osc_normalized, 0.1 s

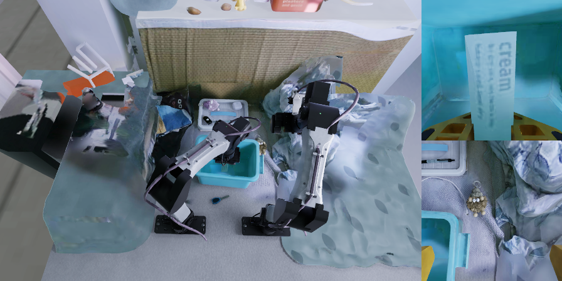R 275 -218 320, 49 0 -87, -1 -100 0, 94. L 228 -3 138, 13 -2 -99, -10 -99 0, 20. Camera -188 47 994, 51 1 -86, 2 -100 0

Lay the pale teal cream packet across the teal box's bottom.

[0.000, 0.000, 0.000, 0.000, 0.000, 0.000, -1.00, -0.005, -0.003, -0.013, 0.000, 0.000, 0.000, 0.68]
